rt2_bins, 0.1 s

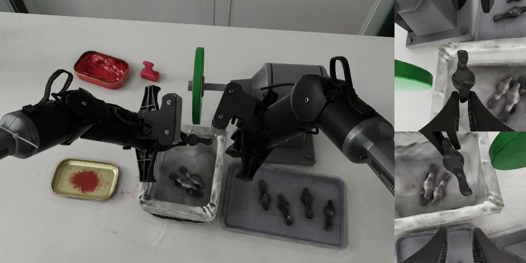R 337 -71 150, 17 43 -89, 97 -24 7, 23. L 346 33 134, 33 -60 -73, -93 -6 -37, 8. Camera 1 -38 724, 53 6 -85, 10 -99 0

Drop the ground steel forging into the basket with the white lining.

0 125 126 124 124 130 114 196 120 127 129 137 133 130 255
